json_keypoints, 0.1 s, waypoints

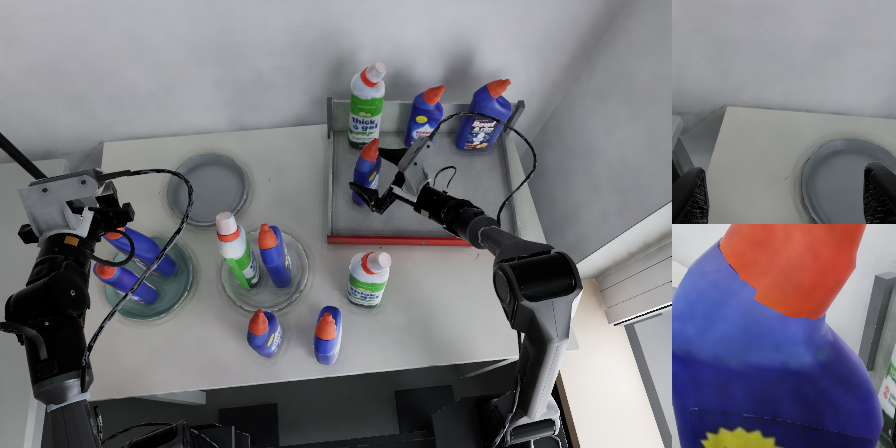R 487 -91 126, 62 76 -21, 77 -64 -1, 94. L 355 353 345, 87 14 -47, 16 -99 0, 65. Camera 18 12 974, 39 -3 -92, -8 -100 0
{"right": {"points": [412.2, -181.2, 151.6, 442.7, -54.4, 126.6, 530.5, -126.7, 125.8]}, "left": {"points": [250.1, 335.8, 401.7, 361.5, 310.7, 345.6, 347.9, 394.5, 345.3]}}

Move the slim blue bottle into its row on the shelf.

{"right": {"points": [412.1, -180.3, 152.9, 459.1, -66.8, 127.7, 515.2, -113.7, 126.7]}, "left": {"points": [250.1, 336.9, 402.2, 361.2, 309.9, 345.7, 348.2, 395.4, 345.4]}}
